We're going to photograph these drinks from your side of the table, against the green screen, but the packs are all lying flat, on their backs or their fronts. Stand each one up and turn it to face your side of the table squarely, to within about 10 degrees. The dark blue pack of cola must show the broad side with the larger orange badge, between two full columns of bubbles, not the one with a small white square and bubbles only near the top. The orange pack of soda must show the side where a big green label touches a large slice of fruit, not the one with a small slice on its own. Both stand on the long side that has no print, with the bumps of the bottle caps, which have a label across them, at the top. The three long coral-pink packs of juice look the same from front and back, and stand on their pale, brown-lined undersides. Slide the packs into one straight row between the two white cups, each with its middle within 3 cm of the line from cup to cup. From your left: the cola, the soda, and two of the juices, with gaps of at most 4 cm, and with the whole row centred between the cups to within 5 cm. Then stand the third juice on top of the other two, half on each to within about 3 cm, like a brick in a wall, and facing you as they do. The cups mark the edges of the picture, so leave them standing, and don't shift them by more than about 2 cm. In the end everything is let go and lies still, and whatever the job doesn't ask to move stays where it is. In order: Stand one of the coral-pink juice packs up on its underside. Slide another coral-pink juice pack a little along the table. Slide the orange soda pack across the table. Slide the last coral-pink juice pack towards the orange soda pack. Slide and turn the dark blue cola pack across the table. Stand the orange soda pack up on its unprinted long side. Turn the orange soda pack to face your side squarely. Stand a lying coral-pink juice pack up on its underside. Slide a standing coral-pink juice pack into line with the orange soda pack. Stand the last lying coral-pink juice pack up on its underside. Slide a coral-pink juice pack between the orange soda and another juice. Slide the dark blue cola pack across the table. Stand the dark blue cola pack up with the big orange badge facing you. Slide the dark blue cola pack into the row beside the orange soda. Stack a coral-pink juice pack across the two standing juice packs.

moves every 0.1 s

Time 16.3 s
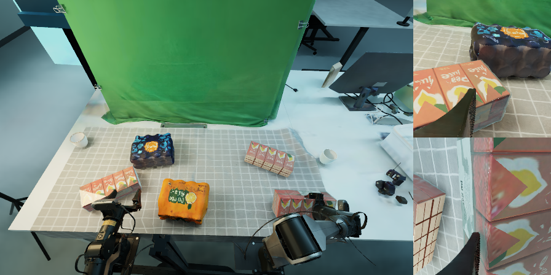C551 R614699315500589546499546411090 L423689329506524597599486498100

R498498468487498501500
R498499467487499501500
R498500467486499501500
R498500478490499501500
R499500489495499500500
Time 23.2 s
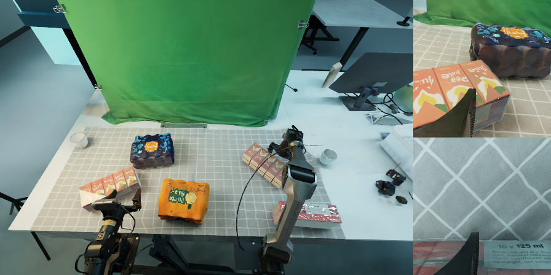C551 R604715385503600507572503430093 L423689329506524597599486498100

R486506474492507504500
R486506476492505504500
R486506477492505504500
R485506478492505504500
R484506478492505504500
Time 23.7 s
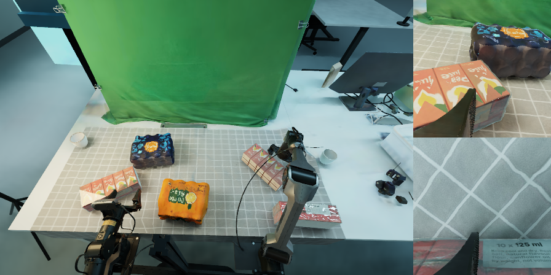C551 R602715381502600504564502423093 L423689329506524597599486498100

R484506478492504504500
R485506481493502504500
R486506484493500503500
R487506486493499503500
R487506486493499503500
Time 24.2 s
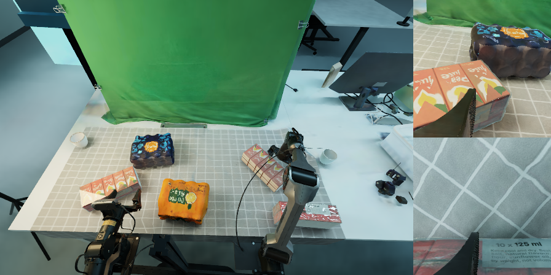C551 R602715379502600503561501421093 L423689329506524597599486498100

R487505486493499503500
R487505486493499503500
R487505487494499503500
R489505489495498503500
R493504493496499502500
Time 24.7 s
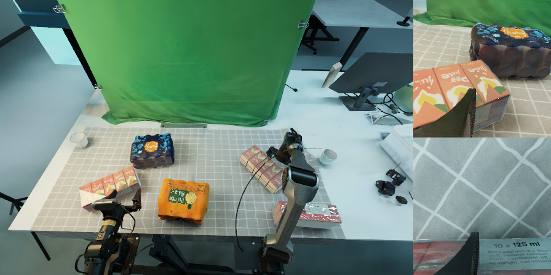C551 R600715377500600499561499421093 L423689329506524597599486498100

R496502496
R497501498
hold
hold
hold
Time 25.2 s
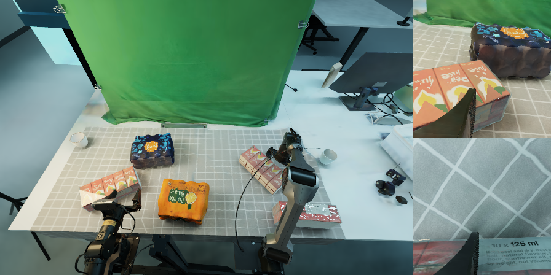C551 R598716375499600497562498421093 L423689329506524597599486498100

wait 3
R501500502
R501500502
R501500502
R501499502
R501499502
R506492506504500499500 L493489503491497503500
R511485511506500498500 L485478506481493506500
R510468511511500497500 L475470510474491508500
R508452510515501495500 L470471512471490508500
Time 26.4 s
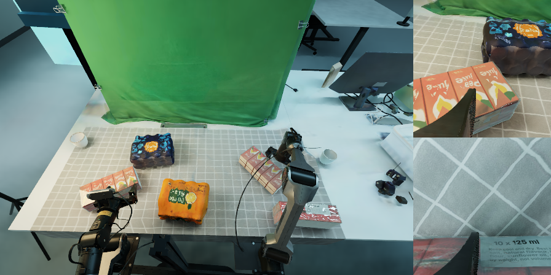C551 R598713376499600499563500423093 L418681332497542591599492507100

R499441510517501495500 L464477514469490506500
R489438511518500495500 L459481514469489505500
R469450511515498496500 L454485514469489503500
R451461510512495498500 L451488513469488501500
R440471507509494500500 L464494507479491500500
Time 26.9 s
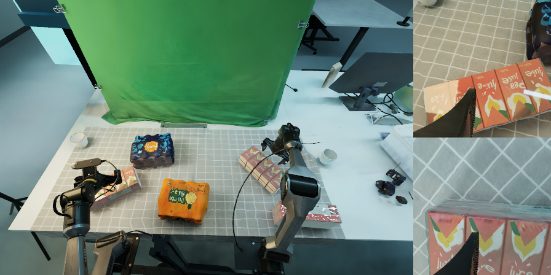C551 R585696379501599514569509428093 L401672339481574565597505523100

R438475503508494501500 L482499501488495500500
R438477499508494501500 L494503498495498499500
R438479496507494501500 L498502498
R438480492507494502500 L498502499
R439481489506494502500
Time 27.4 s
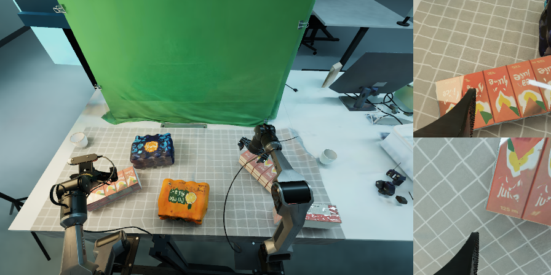C551 R559691377497599517577513438093 L398672339480578559597506525100

R440482485506494502500
R441483482505494503500
R443485477505494503500
R445485474505493503500
R447486470504493503500
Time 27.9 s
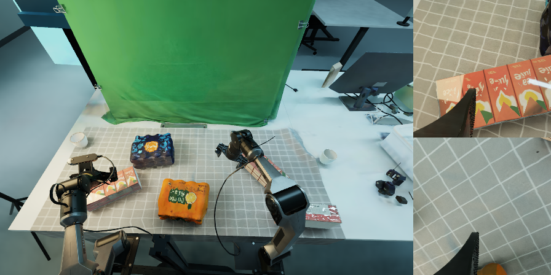C551 R531689366491598516585516450093 L398673339480578559596506526100

R447486468504493503500
R450488465504493503500
R453489462503493503500
R457490458503493503500
R458490456503493503500
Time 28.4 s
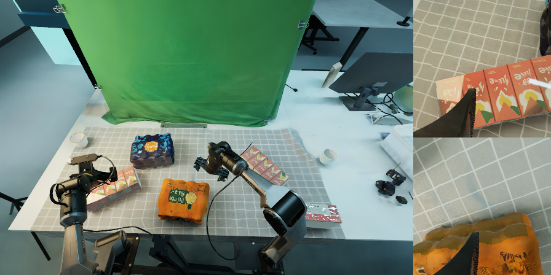C551 R506687345486598511592517465093 L398673339480578558596506526100

R461491453502493503500
R464492452502493503500
R468493449501493503500
R471494447501493503500
R475496445501492502500
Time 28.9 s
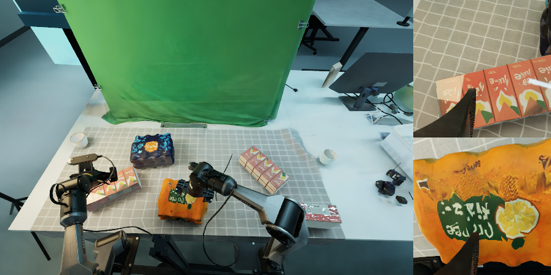C551 R491688320484599505596516479093 L398673339480579558596506526100

R478498444501492501500
R483504444500492499500
R486509445500493498500
R492506467501497499500
R495502489
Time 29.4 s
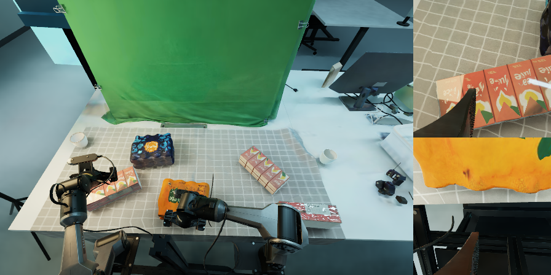C551 R485692296489599499599511493093 L398673339480579558596506526100

R497498506503503502500
R497497510503503503500
R497497510503503503500
R497496510503503503500
R497496509503503502500
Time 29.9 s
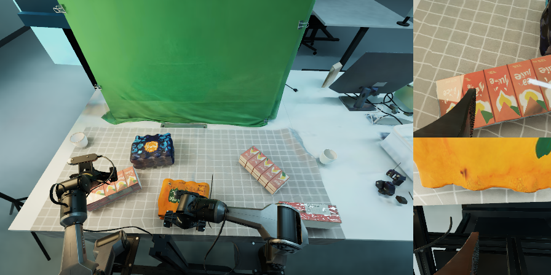C551 R486692296489599500599511492093 L398673339480579558596506526100

R497496507502502502500
R497496505
R497497503
R497497501
R498498500
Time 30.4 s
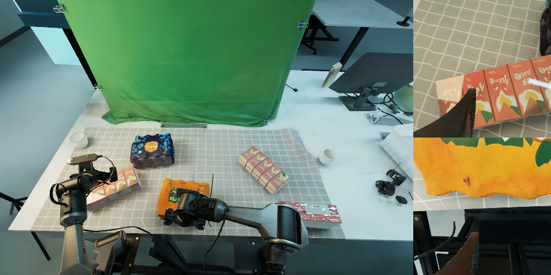C551 R485692298488599502599512491093 L398673339480579558596506526100

R499498500
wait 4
R502513501499500496500
R503526502498500492500
R503536502497500490500
R504541502497500489500
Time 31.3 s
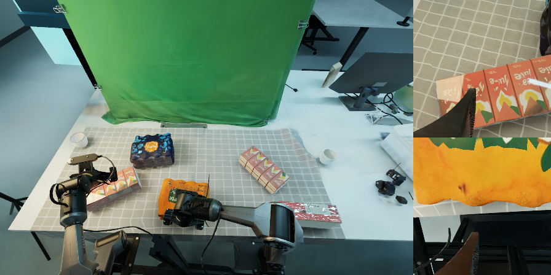C551 R485696298492600501599508490093 L398673339480579558596506526100

R504539501497499490500
R504536501498499492500
R504527505498499494500
R504519510499499496500
R510512515499492498500
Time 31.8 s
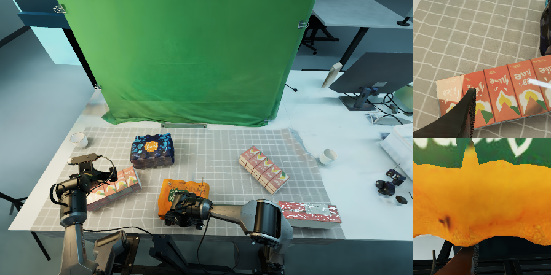C551 R486707301501600498600499491093 L398673339480579558596506526100

R515508517499484498500
R519508521499479498500
R521506527501476498500
R520506531502475499500
R517505531502475500500
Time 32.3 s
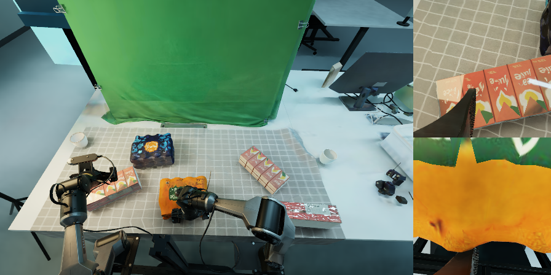C551 R492708307503600496599498516092 L398673339480579558596506526100

R515504532502475500500
R512503532502474500500
R510502532502474501500
R509502532502474501500
R506502532502474501500
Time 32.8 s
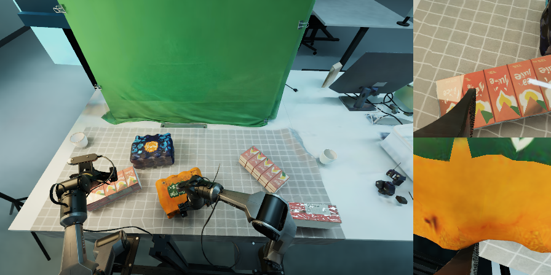C551 R497708316503600496590499543092 L398673339480579558596506526100

R503502532502474501500
R501502532502475501500
R499503531501475501500
R497503530501476501500
R495502529502476501500
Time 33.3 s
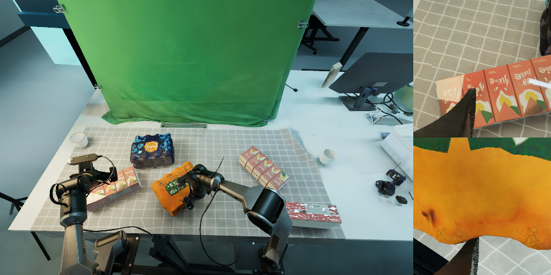C551 R499708327504600495571500571092 L398673339480579558596506526100

R494502528502481502500
R493503529502485502500
R493503522502490502500
R494503514502494502500
R495503507501496501500
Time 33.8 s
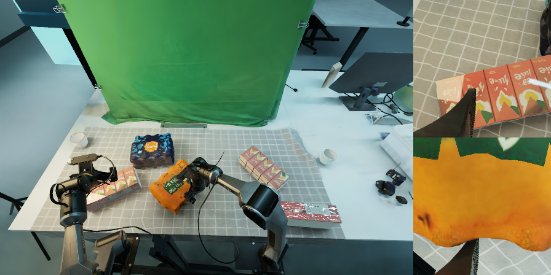C551 R499708334504600496561501579092 L398673339480579558596506526100

R496503506501497501500
R496502506502497501500
R496503506502497502500
R496502505502498502500
R496502505
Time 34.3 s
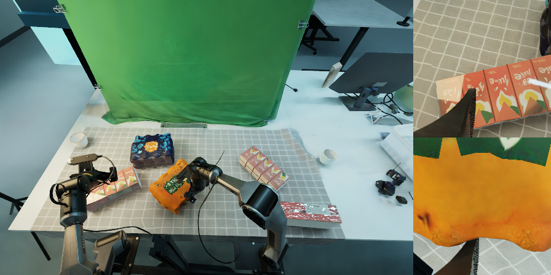C551 R499708335504600496559501581092 L398673339480579558596506526100

R496502504
R497502502
R498501500
R498501499
R499501498
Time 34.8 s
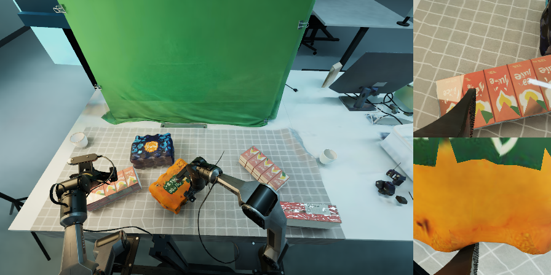C551 R498709336503600498559500581092 L398673339480579558596506526100

R499501498
R499500498
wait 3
R505499491 L523507503497510499493
R511497483 L546515506494520497493
R511482483501500502500 L563521502490528496483
R511465485502501503500 L567526496488529496486
R512449488505501507500 L567527487487530498480
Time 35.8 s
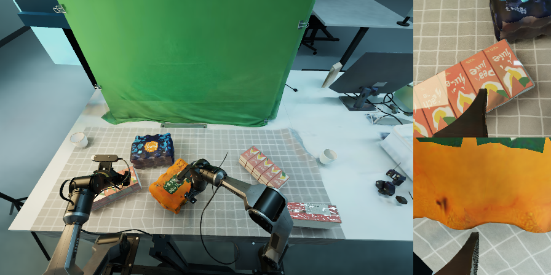C551 R498703334496600504557499582092 L418678340500584555600504494078

R514441488507502509500 L566526480486530499487
R531452500506509508500 L562526471486531501487
R548466513504515505500 L559525465486531502492
R564480522502522503500 L554525458486532504495
R569484526502525503500 L550525453487533506500
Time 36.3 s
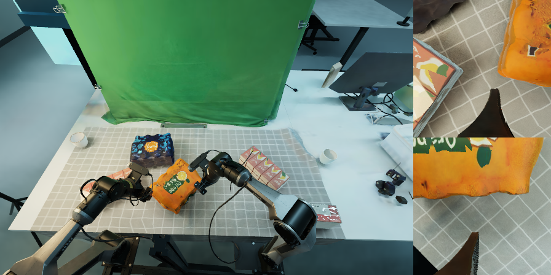C551 R508688339485598516566498575092 L442686330519591537588501453061

R572485522502526503500 L530518466491522505500
R573486518503526504500 L512511481495510503500
R574487512503526504500 L501506493497502502500
R574487507504526504500 L498505496
R574488500504527504505 L498504496
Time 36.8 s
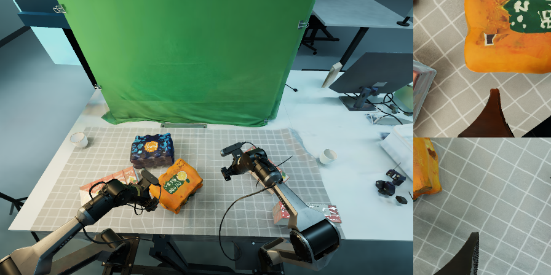C551 R539681350488594532589496545093 L450689322522594527578500437061

R574489495505527503505 L498504496
R573491488505528503500 L498503497
R572492483506529503500 L499502498
R571493476506530503500
R569494472507530502500
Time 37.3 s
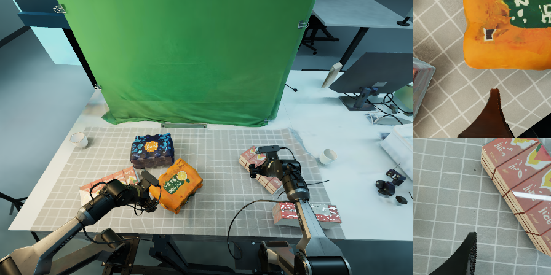C551 R566677349499589545599495512097 L449690322521594526578500437061

R566495465507530501500
R563496460508531501500
R559498454508532500500
R555500450508533500500
R534502463505522501500
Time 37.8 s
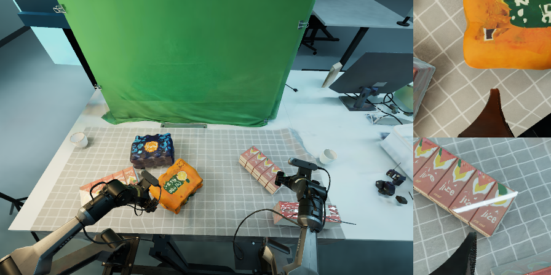C551 R593674335523581554595494469097 L449690322521594525578500437061

R514504477502512502500
R500504488499505503500
R495505491499503504500
R495505491498503504500
R495505492498502504500
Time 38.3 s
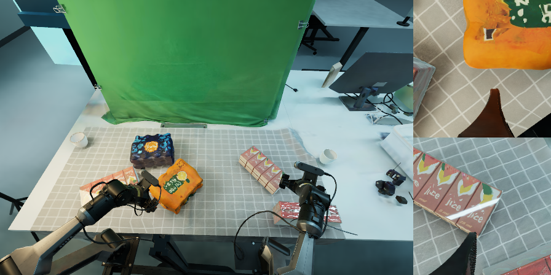C551 R598674332529579554592494461097 L449690322521594525578500437061

R496505493498502504500
R497504494498502503500
R498503496
R499501498
hold
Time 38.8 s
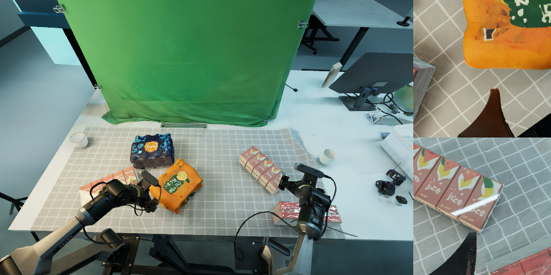C551 R596675330527581552591496459097 L449690322521594525578500437061

hold
hold
L500512501495501504500
L499524503489501508500
L499532504485502511500
L499534504485502511500
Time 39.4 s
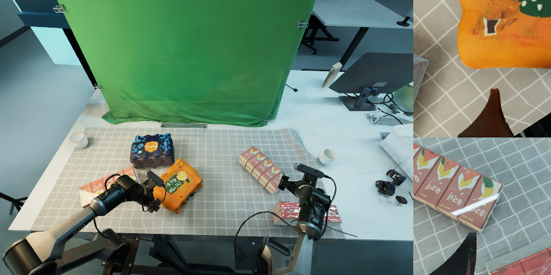C551 R596675330527581552591496459097 L449699322511599512577499436061

L500532504487502510500
L501529504488501508500
L505520510494501505500
L509511515
L514503523502503499500
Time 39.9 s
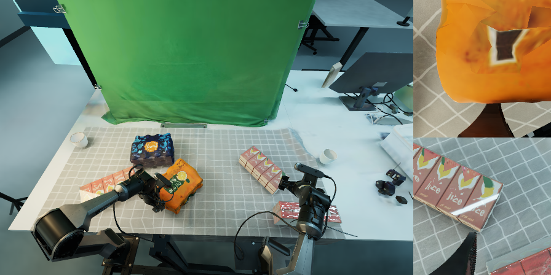C551 R596675330527581552591496459097 L449709323499600497577499436061

L516499529502505498500
L520497531503503498500
L529497537505503496500
L536498543508500494500
L540498545509498493500
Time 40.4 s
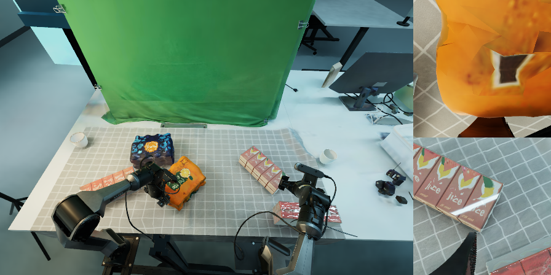C551 R596675330527581552591496459097 L453709328494599491576499435061

L541498545510497493500
L541497544510496493500
L540496544510495492500
L539496544509495492500
L537495542510495492500
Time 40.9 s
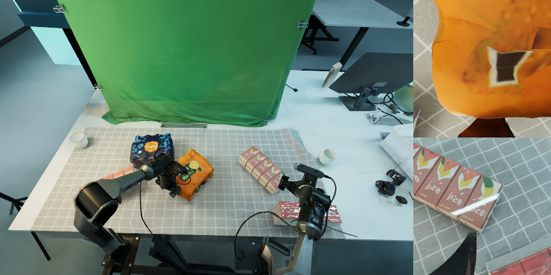C551 R596675330527581552591496459097 L464710339495600493578500437061

L534495540510494492500
L532495538510494492500
L531495537510494491500
L530494537510495491500
L530494537510495492500
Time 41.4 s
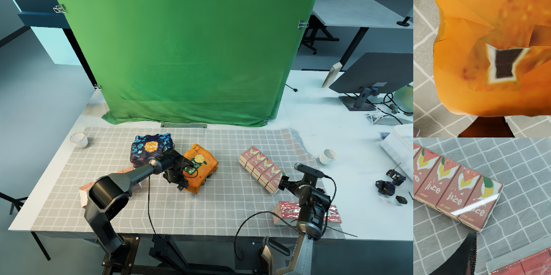C551 R596675330527581552591496459097 L471710346497600496580500440061

L526495531509496492500
L521495525508496492500
L516495520508497493500
L514495519508498493500
L514495519508498493500
L515494519508498493500
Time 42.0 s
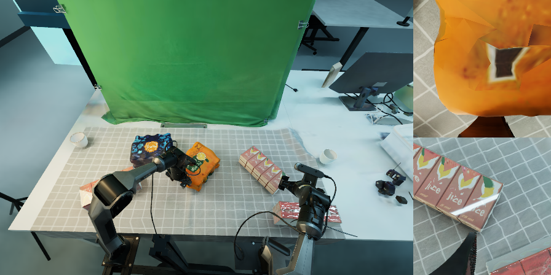C551 R596675330527581552591496459097 L473710349498600497581500441061

L514495518507498493500
L513494517507498494500
L513494517507498494500
L513495516507498494500
L512495516507498494500
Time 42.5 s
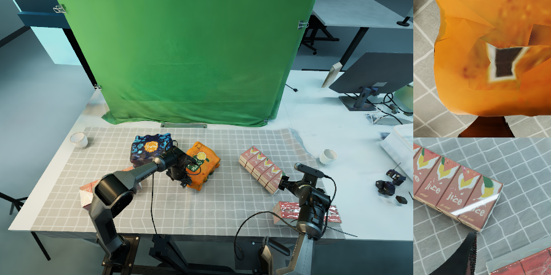C551 R596675330527581552591496459097 L474710349498600497581500442061

L512494516507498494500
L512494516507498494500
L511495514506499494500
L510495512506499495500
L508495509504499496500
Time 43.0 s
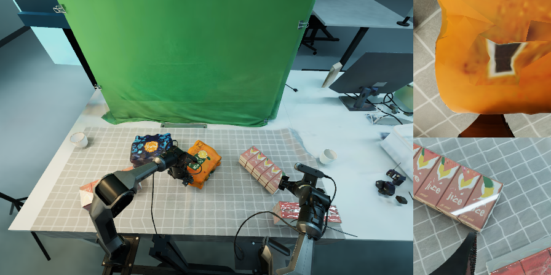C551 R596675330527581552591496459097 L476710352501600501582500442061

L505496506503499497500
L502496502
L500497500
L499497499
L499497499
L499498499
L499498499
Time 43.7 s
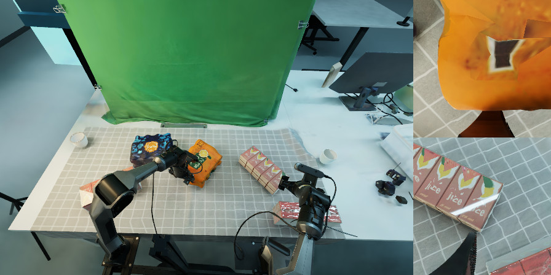C551 R596675330527581552591496459097 L477709353504600503582499443061

L499499499
hold
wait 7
L493499491
L488496484
L488482483502500498500
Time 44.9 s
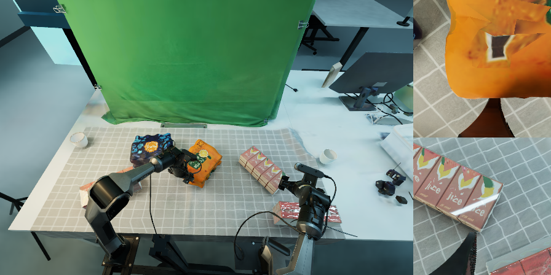C551 R596675330527581552591496459097 L477705353508599509582498443061

L487473482503500498500
L487463482505500496500
L487457482507500495500
L475458492508495495500
L463461502507490495500
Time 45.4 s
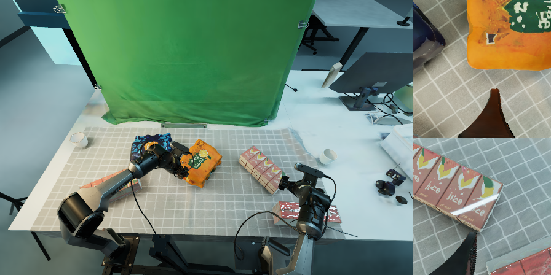C551 R596675330527581552591496459097 L474684353522594527583497445061

L447474512504484498506
L439485517501481500506
L434496517498479502511
L432502516497478502508
L431507512495478502510
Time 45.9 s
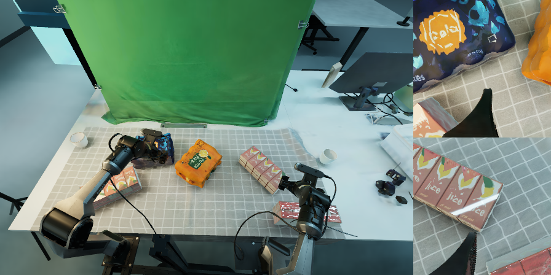C551 R596675330527581552591496459097 L452674363517590541595496469073

L430510509494478502507
L430514505492478502510
L431517502491478502507
L431523497489479501507
L432528493487479500500
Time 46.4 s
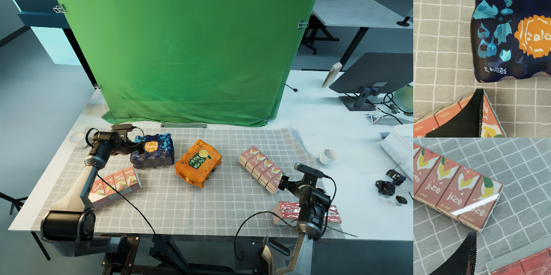C551 R596675330527581552591496459097 L420675370501590543600496506087

L433533487486480499500
L436536484485480498500
L439541479483481497500
L442546476482481496500
L451554473480483493500
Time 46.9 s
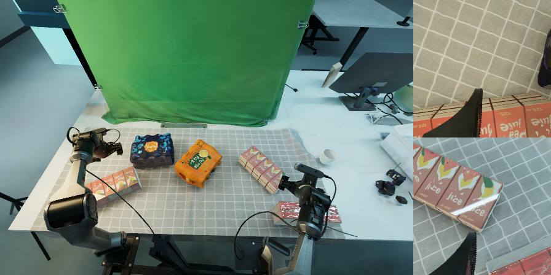C551 R596675330527581552591496459097 L394684368491594533594497534088

L458561471478485492500
L477548476482491493500
L493531481487497494500
L503518485491500496500
L506514487492501496500
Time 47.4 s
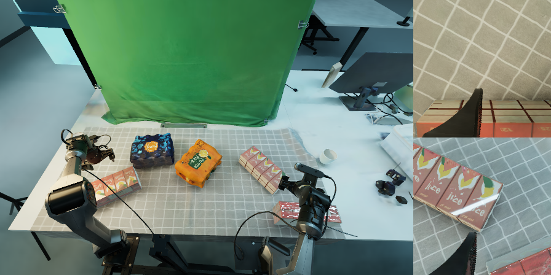C551 R596675330527581552591496459097 L382696364492598520588497547088

L507514487492501496500
L507514487492501496500
L507512487492501497500
L505509490494501498500
L503505494497501499500
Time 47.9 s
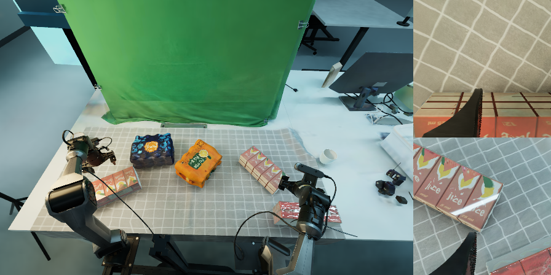C551 R596675330527581552591496459097 L384699361495599515588498547088

L502502498
hold
hold
hold
L500514499495500498500
L500529498491500496500
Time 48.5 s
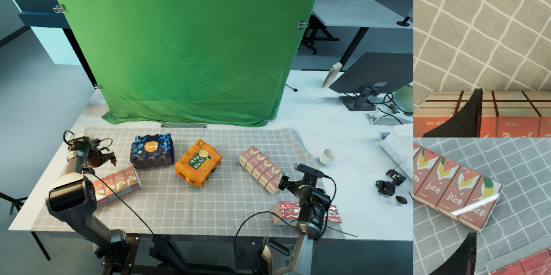C551 R596675330527581552591496459097 L384700361496599513589498546088

L500528498491500496500
L500528500493500497500
L500528501494500497500
L502525497496500498500
L505519493
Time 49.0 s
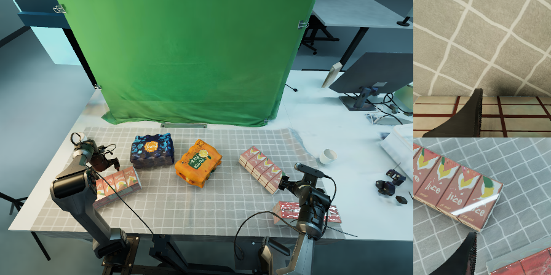C551 R596675330527581552591496459097 L385714358502600499588499547088

L510510488500504501500
L514504487501509501500
L512500489501508501500
L515501484498510499500
L515503482497510499500
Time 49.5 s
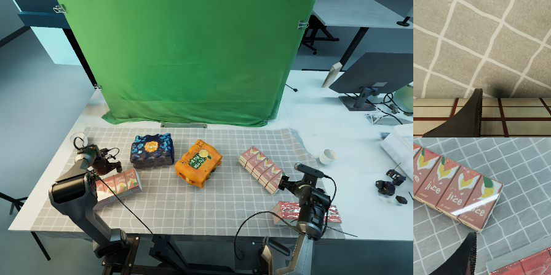C551 R596675330527581552591496459097 L387715356500600504592499540088

L515503480497510499500
L513504481496507499500
L512504482496506498500
L511505482495505498500
L511505481495506498500
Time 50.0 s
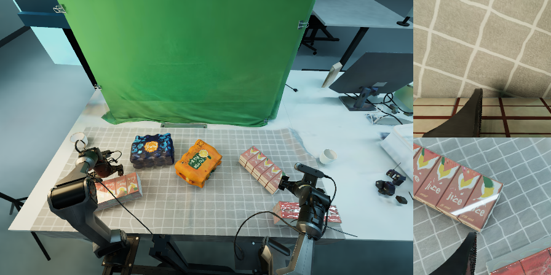C551 R596675330527581552591496459097 L390715354499600506595499532089

L511505481495506498500
L512505480495506498500
L511506481495505498500
L509506483495504498500
L507505486495502498500
